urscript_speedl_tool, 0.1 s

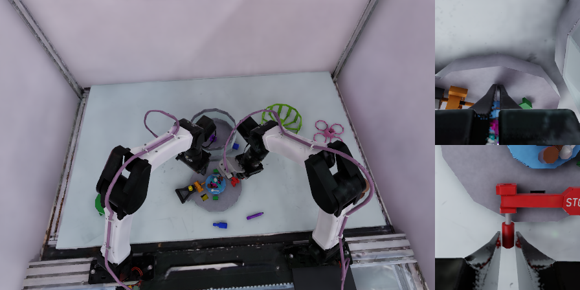R 84 881 373, -40 89 -23, -52 -1 86, 12. L -70 889 393, -7 100 5, 61 0 79, 0. Camera 923, -1 87 49, 100 1 0

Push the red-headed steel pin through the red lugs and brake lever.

speedl(in_tool([0.012, 0.001, 0.007, 0.00, -0.03, 0.02]), a=5) # right
rq_move(255) # right
speedl(in_tool([0.000, 0.000, 0.000, 0.00, 0.00, 0.00]), a=5) # left
rq_move(255) # left
